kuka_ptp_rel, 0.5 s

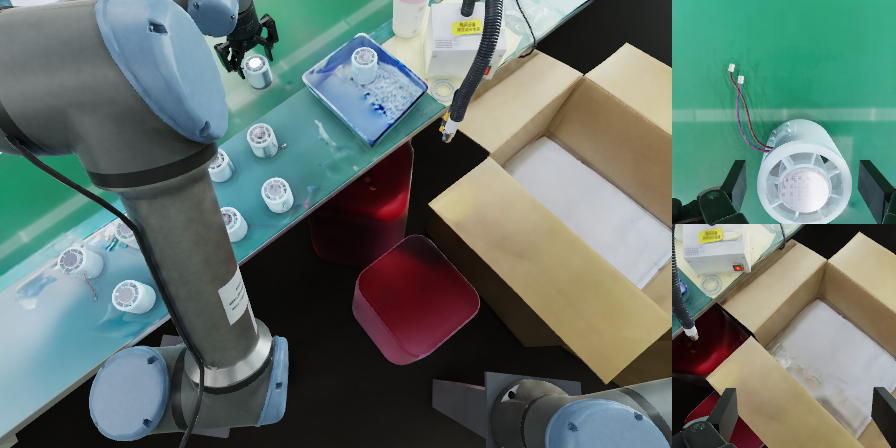R joints -73 -55 -111 -76 82 14, 379 -370 425, 48 -1 -88, 0 -100 1, 87. L joints -79 -126 -84 -60 90 -34, 701 304 46, 0 0 -100, 70 -71 0, 75. Camera 69 2 763, 33 9 -94, 11 -99 -6

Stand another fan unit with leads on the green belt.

R: GRIP(87.5)
L: PTP_REL {A1 -0.04, A2 3.99, A3 0.68, A4 -4.66, A5 0.01, A6 -0.04}
L: GRIP(77.7)
